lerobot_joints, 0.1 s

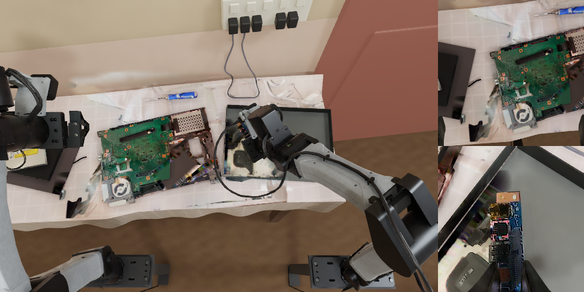R joints 37 100 60 -16 4 4, 346 -62 74, 49 29 -83, 53 -85 1, 18. L joints 12 77 98 -84 7 10, 276 348 311, 47 -2 -88, -1 -100 2, 98. Camera 12 7 889, 36 3 -93, 0 -100 -3
{"right_j1.pos": 37.0, "right_j2.pos": 99.5, "right_j3.pos": 59.8, "right_j4.pos": -16.3, "right_j5.pos": 3.5, "right_j6.pos": 3.9, "right_grip.pos": 18, "left_j1.pos": 11.7, "left_j2.pos": 76.8, "left_j3.pos": 98.1, "left_j4.pos": -83.7, "left_j5.pos": 6.7, "left_j6.pos": 10.3, "left_grip.pos": 100}

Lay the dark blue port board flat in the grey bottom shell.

{"right_j1.pos": 32.2, "right_j2.pos": 94.7, "right_j3.pos": 57.0, "right_j4.pos": -15.9, "right_j5.pos": 6.9, "right_j6.pos": 8.5, "right_grip.pos": 0, "left_j1.pos": 11.7, "left_j2.pos": 76.8, "left_j3.pos": 98.1, "left_j4.pos": -83.7, "left_j5.pos": 6.7, "left_j6.pos": 10.3, "left_grip.pos": 100}
